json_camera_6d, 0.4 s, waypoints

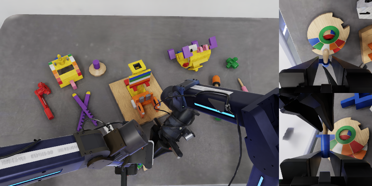R 36 188 639, -54 80 24, -32 -47 82, 17. L -18 186 615, 30 32 90, -1 -94 34, 25. Camera 700, 2 -51 -86
{"right": {"position": [0.036, 0.188, 0.639], "rotation": [-0.778, -0.368, -0.510, -0.321, -0.466, 0.825], "gripper": 0.017}, "left": {"position": [-0.018, 0.186, 0.615], "rotation": [-0.952, 0.109, 0.285, -0.005, -0.940, 0.341], "gripper": 0.025}}

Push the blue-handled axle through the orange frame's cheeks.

{"right": {"position": [0.038, 0.185, 0.639], "rotation": [-0.778, -0.367, -0.510, -0.317, -0.471, 0.823], "gripper": 0.000}, "left": {"position": [-0.030, 0.173, 0.583], "rotation": [-0.952, 0.115, 0.285, -0.012, -0.941, 0.339], "gripper": 0.025}}
